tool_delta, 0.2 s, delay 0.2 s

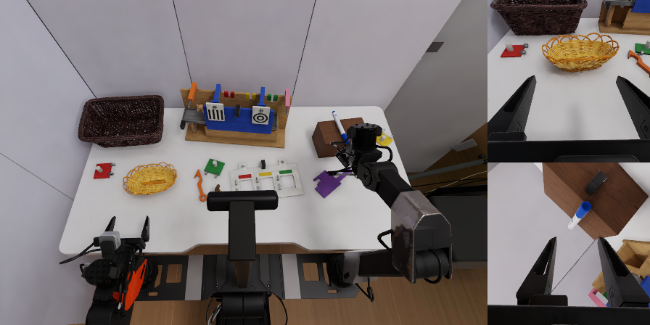R 346 685 463, 24 61 75, -71 64 -29, 46. L -337 759 239, -3 14 99, 100 -1 3, 94. Camera 855, 0 87 50, 100 0 0

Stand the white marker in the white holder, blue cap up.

R474497536489507534499
